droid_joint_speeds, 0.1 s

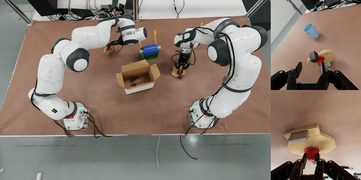R joints 36 27 -23 -125 24 107 2, 332 -385 37, -66 8 -75, -10 -99 -1, 29. L joints -37 46 -16 -77 52 83 -94, 551 213 156, 22 77 -60, 57 -60 -56, 56. Camera -151 9 1051, 30 1 -95, -1 -100 -1

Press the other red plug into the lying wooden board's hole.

[0.00, 0.01, 0.01, 0.00, 0.00, 0.01, 0.00, 1.00, 0.00, 0.00, 0.00, 0.00, 0.00, 0.00, 0.00, 0.37]
